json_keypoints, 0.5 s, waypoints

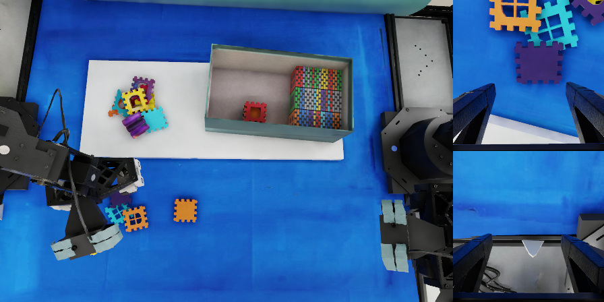R -162 -345 125, 0 -2 -100, 100 -1 0, 58. L -94 195 58, -12 -11 -99, -29 96 -7, 58. Camera -130 10 655, 20 -5 -98, 1 -100 6
{"right": {"points": [-162.8, -342.9, 245.4, -201.6, -344.5, 125.3, -123.3, -345.5, 125.5]}, "left": {"points": [-80.0, 207.2, 176.6, -105.2, 231.8, 55.5, -82.9, 157.2, 60.8]}}

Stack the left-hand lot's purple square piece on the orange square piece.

{"right": {"points": [-162.9, -342.8, 245.5, -201.5, -344.4, 125.3, -123.5, -345.4, 125.6]}, "left": {"points": [-80.5, 209.9, 168.8, -105.2, 238.2, 48.2, -82.9, 162.8, 51.7]}}
